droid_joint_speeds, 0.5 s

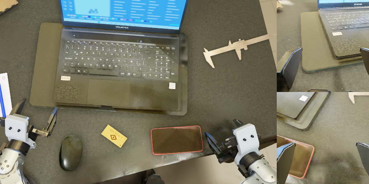R joints -7 -21 -41 -29 -14 51 80, 241 -270 95, 73 34 -59, 39 -92 -5, 82. L joints -4 7 31 -30 -2 36 -45, 290 212 83, 92 -27 -28, -27 -96 4, 82. Camera 150 3 857, 24 -6 -97, 2 -100 7

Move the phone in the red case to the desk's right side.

[0.03, -0.23, 0.21, 0.29, 0.14, -0.45, 0.16, 0.00, 0.10, 0.16, 0.02, -0.36, -0.06, 0.53, -0.15, 0.00]
